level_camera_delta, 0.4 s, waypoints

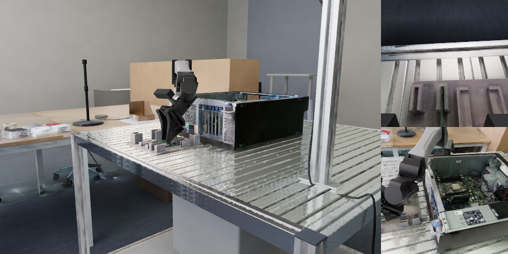R -87 247 1076, -58 67 -47, -61 3 79, 28. Camera 283, 0 18 98, 100 0 0

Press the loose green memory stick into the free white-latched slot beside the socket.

R500500500500500500472
